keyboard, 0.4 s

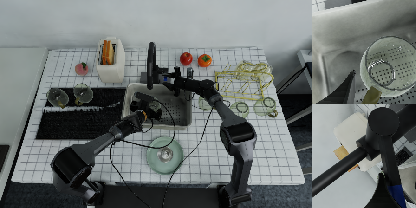R 26 776 500, -79 38 48, 2 80 -60, 38. L -52 821 370, 24 74 63, 94 0 -35, 99. Camera 937, -2 91 42, 100 2 0

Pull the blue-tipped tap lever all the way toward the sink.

R> d1 r16 w12 e1 j1 x1
